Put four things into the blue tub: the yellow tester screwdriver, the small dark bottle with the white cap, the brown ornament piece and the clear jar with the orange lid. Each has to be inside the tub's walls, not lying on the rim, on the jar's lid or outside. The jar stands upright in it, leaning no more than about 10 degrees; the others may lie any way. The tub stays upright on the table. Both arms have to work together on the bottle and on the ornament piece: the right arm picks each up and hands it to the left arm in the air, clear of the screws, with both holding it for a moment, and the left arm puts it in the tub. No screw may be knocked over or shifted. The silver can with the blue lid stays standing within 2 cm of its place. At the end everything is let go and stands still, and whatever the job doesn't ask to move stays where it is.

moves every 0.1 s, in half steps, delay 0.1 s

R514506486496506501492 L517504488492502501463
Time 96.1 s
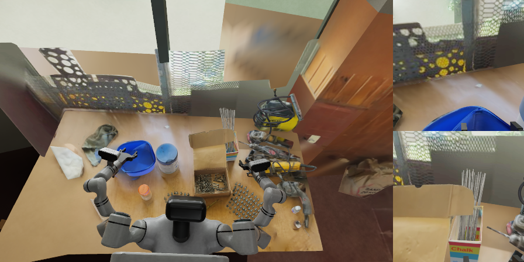C558 R580804386482560578597499524064e577791288 L418801397525556579595500470065e414791300

R526510470494512503492 L533510474484506502463
R548520449490522503495 L559514458475512507476
R558526436487528506500 L572518446467514510494
R570534420485534506500e503500445 L591520436463518513500
R579538411483538506500e504498439 L598526429459518513500
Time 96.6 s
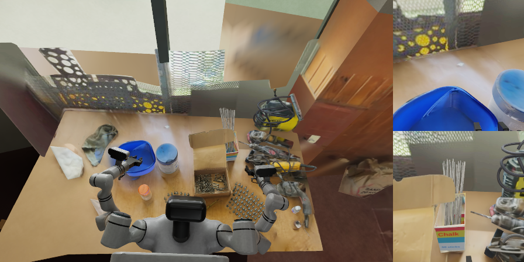C558 R589808375492565576600504507057e576792282 L432805387528573562593495463029e412788307

R585542404481540507500 L604528430461520513500e503466568
R582542403481542507500 L602526432465520513500e510468563
R578544403481542508500 L600530433470522514500
R574546404481540508500 L604532434470522514500
R572550402479542509500 L608536434471520512500
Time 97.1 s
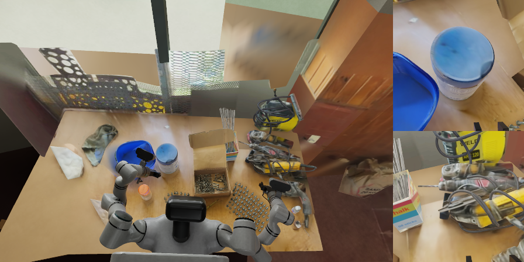C558 R610818352513576563595509470057e575791271 L459813368526592529587491451029e418781323

R570550402479542509500e502492466 L611536435475520511500e559484537
R570552402481542508500e504490465 L611540437477520511500e558482531
R572552402481542507500 L609540442481522512500
R568552401481542507500 L611542441483522512500
R568552403481542508500 L613544441485522510500
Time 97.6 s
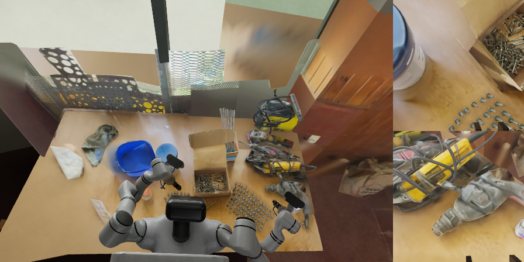C558 R627832328526587541576508435057e576790264 L486825352518598504579488440029e437778331

R561550410481540508500 L614546443489520509500e578472512
R554544420483536506500 L612548445493520511500e582462512
R538530449490522503500 L607546452497522510500
R523516475494512501500 L605548452497522510500
R518512480496510501500 L576534466499516506500
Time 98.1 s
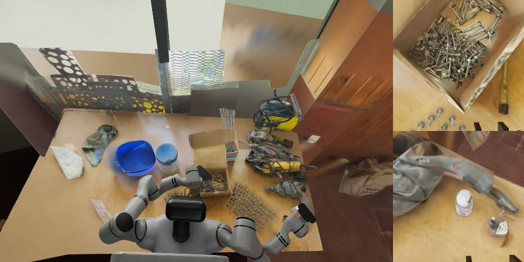C558 R640843308529593520553502415057e578789263 L514838338507600493569490428029e458771333

R516512482496510501500 L548516484502510504500
R511506491498506500500 L531512490502506504500
R506500501 L531512490502506502500
R505496505 L517506494
R503496506 L506500499
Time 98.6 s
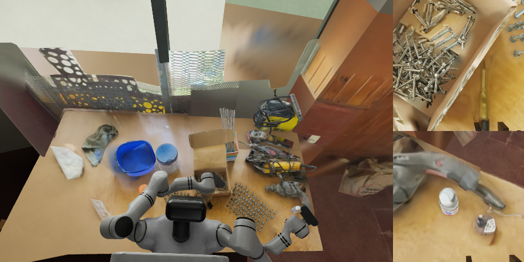C558 R642845304530594516548500412057e578789264 L525843333503600493563493423029e470760334

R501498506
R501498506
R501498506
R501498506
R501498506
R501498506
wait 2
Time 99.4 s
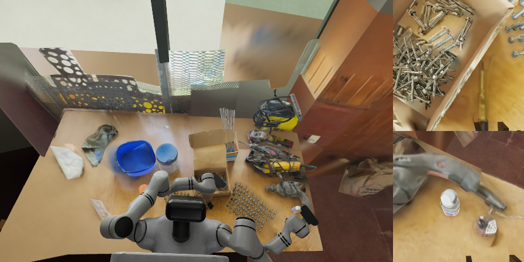C558 R642845305530594517549500413057e579788264 L525843333503600493563493423029e469760334

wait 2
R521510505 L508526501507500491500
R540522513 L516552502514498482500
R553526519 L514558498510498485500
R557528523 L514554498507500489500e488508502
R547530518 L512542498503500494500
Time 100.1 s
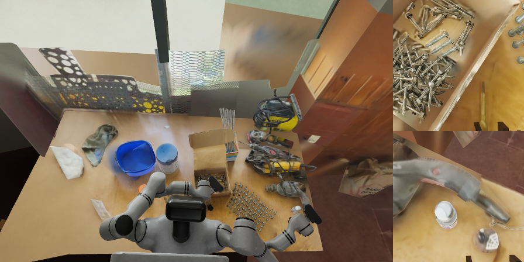C558 R650850308529594517548500412057e583787267 L528853334512599501563493422029e466764334

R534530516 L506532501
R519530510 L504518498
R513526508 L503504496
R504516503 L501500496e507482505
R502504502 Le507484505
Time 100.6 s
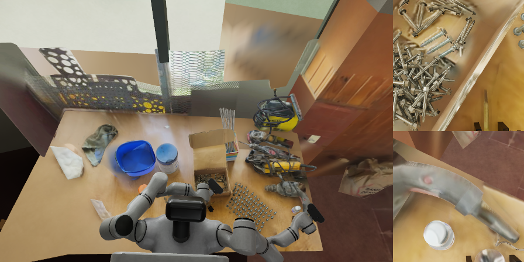C558 R657857310530594517548500412057e587786271 L529858334514599502563493423029e466763334

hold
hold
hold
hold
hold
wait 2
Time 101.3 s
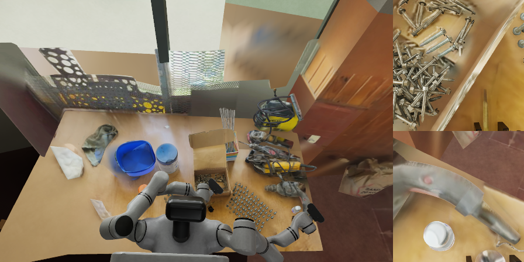C558 R657857310530594517549500413057e587786272 L529858334514599502563493423029e467761335

R498500500500500500460 L500502498500500500471
R498500500500500500460 L500502500500500500471
R498500498500500500460 L500500500500500500484
R498502498500500500460 L500500502500500500489
R498502496498500500460 L500500502500500500489
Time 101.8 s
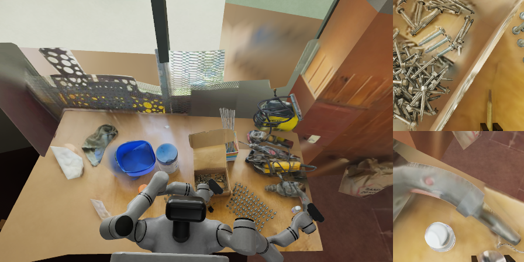C558 R657857311530594517549500413042e587785272 L529858334514599502563493422012e467761335

R498502496498502500460 L500500502500500500489
R498472498 L500468500
R496442501 L500436500
R490412503 L501402508
R476400501 L499384510
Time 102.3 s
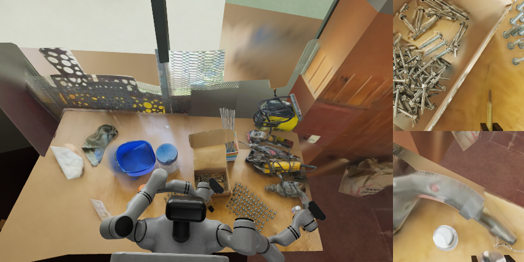C558 R656849312530594517549500413042e588785271 L529849333514599501563492422012e466757337

R474424499 L501404510e501432522
R477454497 L499432508e502444514
R485482494 L499466508
R495494495 L501488506
R499500494
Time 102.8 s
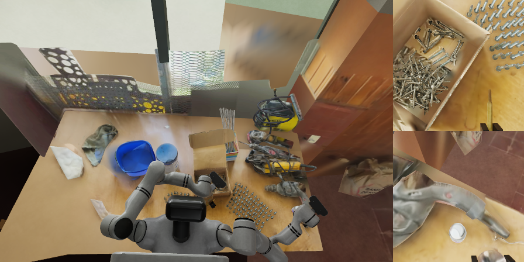C558 R651835313530594516549499413042e590783271 L529832333514599502563492422012e466745342

R499502494
R499502494
R499500494
R499502494
R499502494
R499502494
R499502494
R499502494
R499502494
R499500496
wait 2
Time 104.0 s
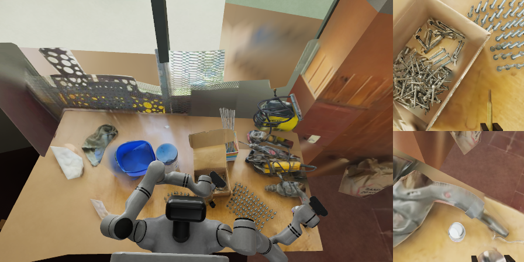C558 R651835313530594516548500412042e591783272 L529832334514599502563493422012e464745342

hold
R480496505501500508490 L483492510502498502490
R461490511500500514490 L466484518
R437480526499500520490 L446476531502496504490
R420474538499500526490 L432472539505492505490
R401468543500500532490 L412464552507490507490
R389464547501502536490 L397458560507492509490
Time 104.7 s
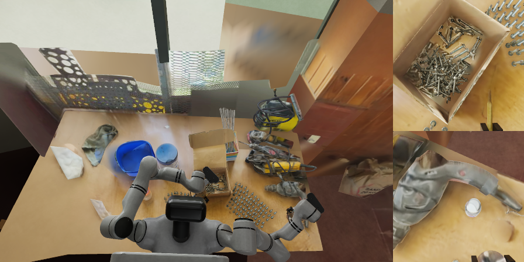C558 R636832316512598514545507411042e594781276 L517826340511599505565497424012e456741346

R383464549501500538490e521480540 L390458567507490509490
R383464549499500538490e535466506 L391460564507490507490
R385464543499500536490 L387462563507488507490
R390464536498500534490 L385464563507488507490e411490499
R386466537498500534490 L385470563507488509490e414494493
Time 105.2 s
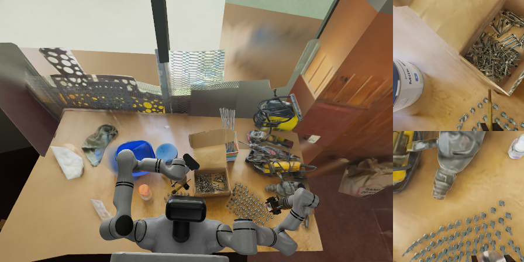C558 R605823327478597513536521409042e599775282 L489815356503599512570506429012e435733350

R385464543500498534490 L383476561507486509490
R385464543500498534490 L383478561507488509490
R383466543500500534490 L381480562509488511490
R378466542500500534490 L381486560509486511490
R376466542500498534490e483514526 L381490560509486509490e432502472
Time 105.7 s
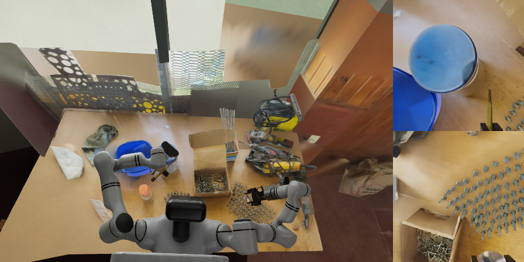C558 R575814337450585513524529407042e598775288 L460809372493598519575518437012e414730346

R378464542502498534490e482512520 L381498560509486509490e438510470
R381464544502500532490 L376506558507484511490
R378464542500502532490 L380516558509486511490
R376464542502500532490e470520520 L382526557509486511490
R376464542502500532490e472518516 L398558551507488507490
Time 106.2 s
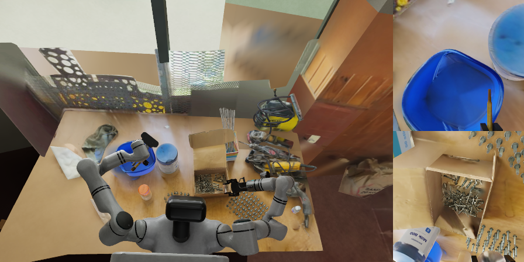C558 R541805348425565514512534407042e590781296 L427811389481595526580531448012e401733338

R380462542500502532490 L416582549505492505490
R378462540500500530490 L442608538e501574494
R376462540502500530490 L464620535e514584498
R382464539502502528490 L477628527
R389466534499502526490 L477626527
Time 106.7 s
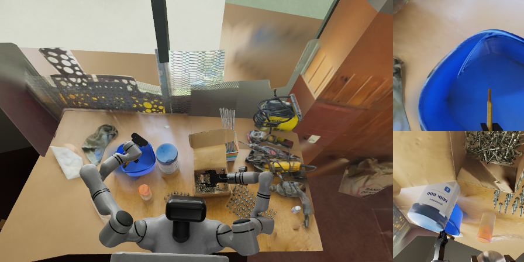C558 R515797357412545516501534406042e580787300 L412833400477593528580534452012e399745336

R422474522500500518490 L482602520
R451484514502498512490 L490578513
R465490513501500508490e501498504 L493554511
R465490511501500506490e506498501 L497540508
R485494506 L502522504
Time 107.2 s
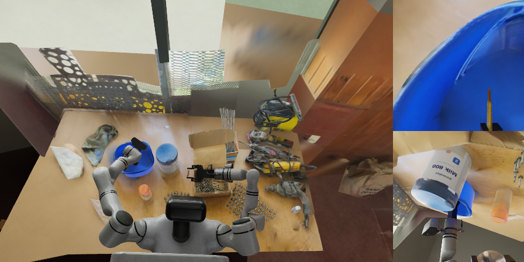C558 R498792362407533516496534406042e572789302 L407853405477593528581534452012e407757337

L506510499
hold
hold
hold
L502502500500500500516
L500500500500500500516
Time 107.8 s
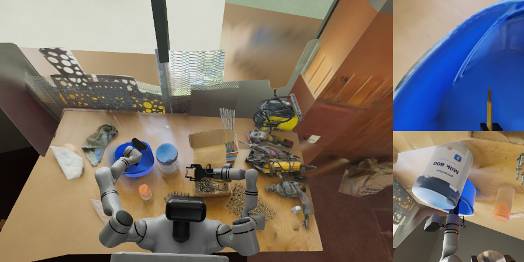C558 R497792363407532517495534406042e572789302 L408855406478593528581534451014e408758337

L500500500500500500513
hold
hold
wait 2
L507472491
L514442482
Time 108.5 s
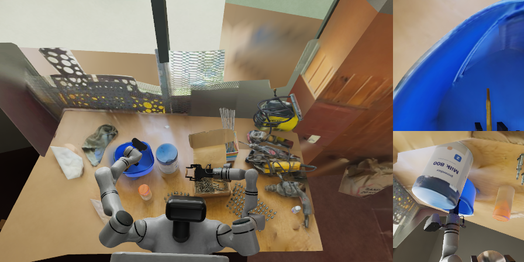C558 R497792363407532517495534406042e572789302 L409853405478594527581533451027e406756337

L515406474
L516384468
L536386465498500482538
L554394463493500465538
L554424465488500455525
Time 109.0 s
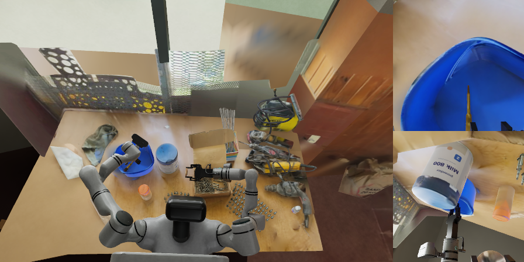C558 R497792363407532517495534406042e572789302 L418830397488596526583524450048e397745335

L558448468487502447507e466502468
L558460468487498443500e474520469
L560466466485498445500
L566466465485500445500
L572464465485500443500
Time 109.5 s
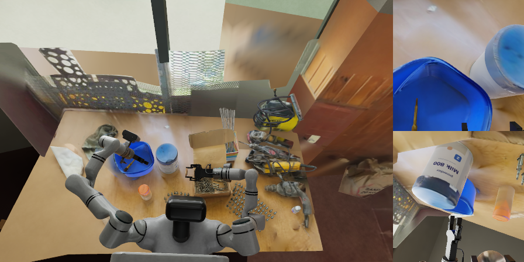C558 R497792363407532517495534406042e572789302 L435816389535593515582478448064e390745328

L572466463485500443500
L574464462485502443500
L577464458484502442500
L579462458484502442500
L581464455485502443500
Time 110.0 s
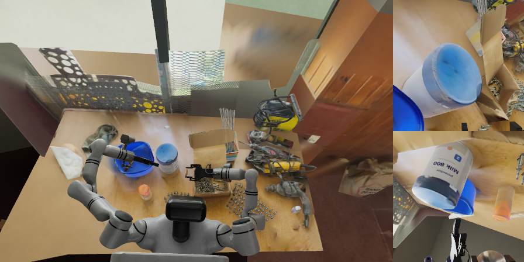C558 R497792363407532517495534406042e572789302 L454806380577564504558434452064e391755324

L583460455485502443500
L584460451485502443500
L586460449485502443500
L598462449487502445500e556584469
L609464452487502449500e568584467
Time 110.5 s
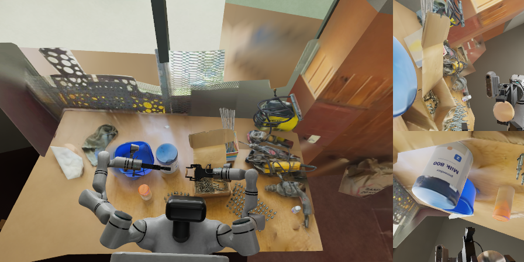C558 R497792363407532517495534406042e572789302 L479795367599514497512408462064e400772319

L602480465492504469500
L589492485496502488500
L564498494
L546498494
L522500499
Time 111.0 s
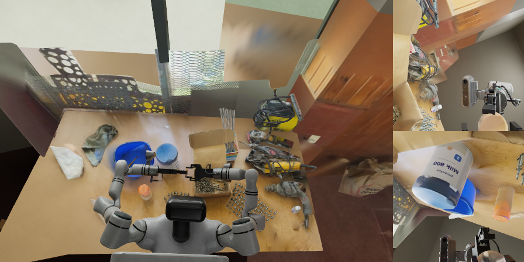C558 R497792363407532517495534406042e572789302 L498792363600501495499406466064e410783316

L508500497
hold
hold
hold
hold
L500502500500498500460
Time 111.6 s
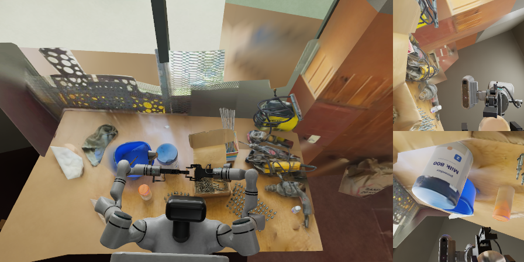C558 R497792363407532517495534406042e572789302 L500792362600500495499406466064e410783315

L500502500500500500460
L500500500500500500460
L498506502500500502461
L498506502500500502461
L498506502500500502461
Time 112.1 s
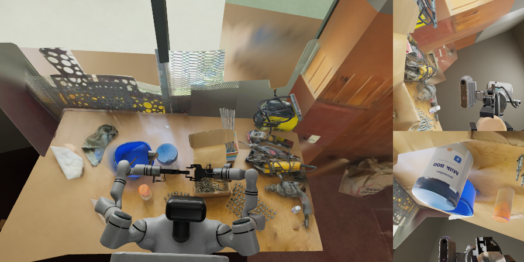C558 R497792363407533517495534406042e572789302 L500791362600500494498406466040e411783315

L498506502
L498506502
L498506502
L498506502
L498506502
L498506502
L498506502
L498506502
L498506502
L498506502
L498506502
L498506502
L498506502
R500500500500500500517 L498506502
R500500500500500500517 L498506502
R500500500500500500515 L498506502
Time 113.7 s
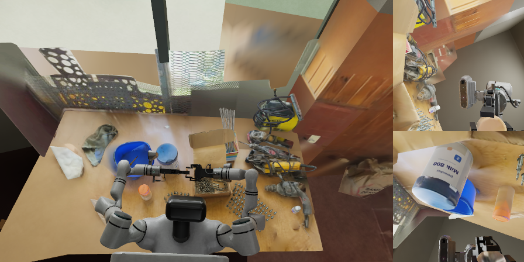C558 R497791362406531516495534406048e572789302 L500792362600500494498406465040e411783316

R507514505 L500494500
R505510505 L500494500
R504508503
R504506503
R532506500 L470498502500498500490
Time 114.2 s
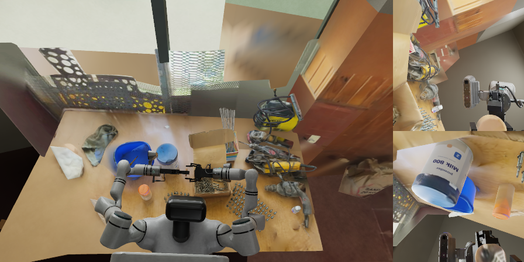C558 R497791362406531516495534406058e573789302 L500792362600501495499406465040e410783315

R562508498 L438500504
R599524489498502486491 L408516524494482515490
R621536482497502474491 L398526537492470529490
R628544478497500464494 L395538546493464537490
R627548472497500458500 L401542547491462539490
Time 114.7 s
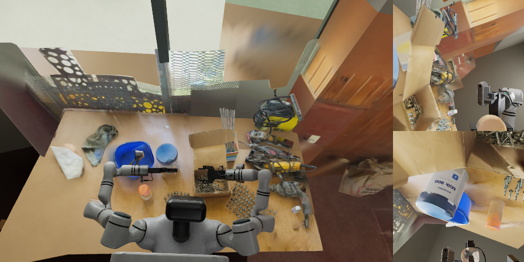C558 R517794360410541516499535406050e583784301 L481796367599514508516406471040e400779309

R627550470497502458500 L405542548491460539490
R627552470499502458500 L405540548491460539490e460474455
R629550469496502456500 L405540546491462541490e465470464
R629548469496502456500 L405540546491462541490
R629548469497502458500 L405540546493462541490
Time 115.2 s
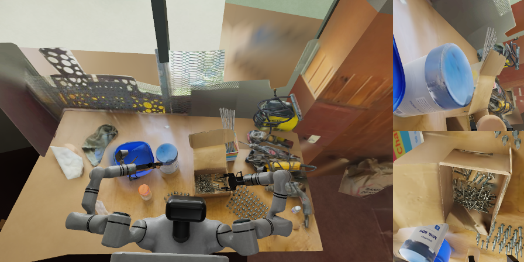C558 R547805352430570515512532406050e597774296 L458806380579549537555417494040e387771298

R631548467497502458500e547452458 L407540544493464541490
R631548465497502458500e543450454 L407538544491464541490
R633546467497502458500 L407534546491464543490
R631546465497502458500 L409532548493466543490
R631544465497504458500 L411530548493468543490e511490555
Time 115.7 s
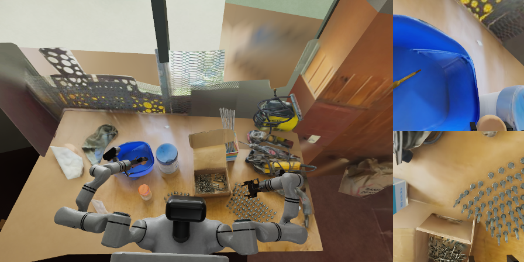C558 R578816345459590514523526406050e606765287 L433817391539576552577443527040e382761301

R630544463495504458500 L411534548491468541490e525502565
R628544463497502458500 L416538551491466539490
R628542463497502458500 L431560557492472531490
R628542461497502458500 L450578565495480525490
R628540461497502458500 L476596564498490512490
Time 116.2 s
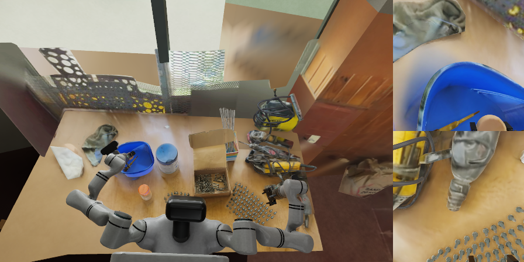C558 R613828338497599514531514406050e608762277 L407833406491587549578475557040e390763318

R628542459497502460500 L500602564
R616538463495502464500 L504586550
R602534463496502468500 L509562537
R571522475497502476500 L510542529
R546516478496502484500 L511532521
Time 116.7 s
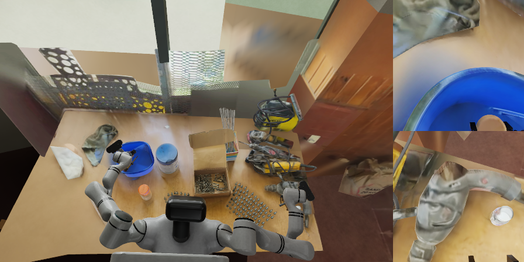C558 R637836332524596512533504406050e607762270 L405852417490587549579477557040e402768326

R536512485498500488500 L510516513
R536512481498502488500 L511504505
R524508483497502492500 L506500501
R510504487 L504500501
R507500491 L504500499
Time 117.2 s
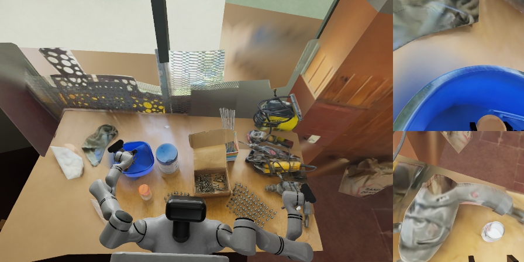C558 R644838330531594512533501406050e606764269 L406855419490587549579476557040e405769328

R507500491 L504500501
R507500491 L504502499
R507500491
R507500491 L504500499
R507500491 L504500501
R505500493
R501500496
Re496508501 L504500499
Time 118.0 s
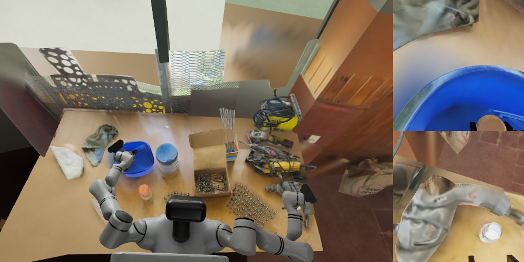C558 R644838329532594511533500406050e606764268 L406855419490587549579476557040e405769328

L504500499
hold
hold
hold
L502502500500500500514
L502502500500500500511
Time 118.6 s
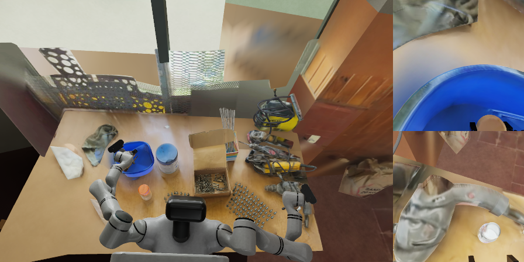C558 R644838328532594511533500405050e606764268 L406855419491586549579476557041e405769328

L500500500500500500509
hold
hold
hold
L502474486
L506446469
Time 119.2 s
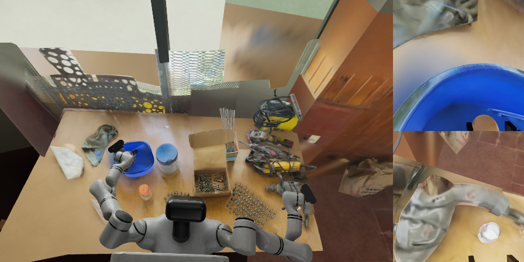C558 R644838328532594511533500405050e606764268 L408853418491586549578475557050e402768327

L500416450
L496396436
L497388432501510504500
L500394425501518504500
L500418425501534508514e443468437
